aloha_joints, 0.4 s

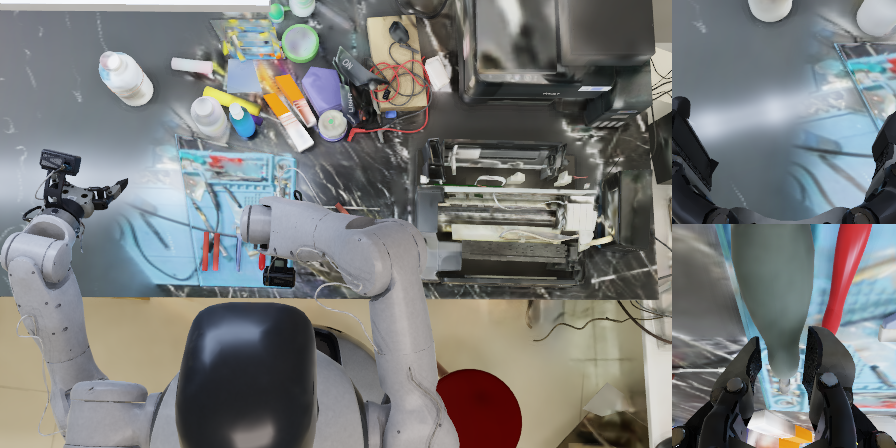R joints 25 -102 -53 -86 -77 -39 -8, 356 30 29, 5 1 -100, 1 100 1, 33. L joints 89 -67 -116 -116 51 -19 -67, 447 404 173, 77 -13 -62, -16 -99 1, 121. Camera 193 -103 1484, 13 0 -99, 4 -100 0
[1.547, -1.174, -2.031, -2.023, 0.884, -0.340, -1.166, 1.00, 0.443, -1.779, -0.922, -1.492, -1.337, -0.686, -0.138, 0.28]

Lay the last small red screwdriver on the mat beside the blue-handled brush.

[1.547, -1.174, -2.031, -2.023, 0.884, -0.340, -1.166, 1.00, 0.552, -1.703, -0.877, -1.584, -1.208, -0.736, -0.081, 0.27]
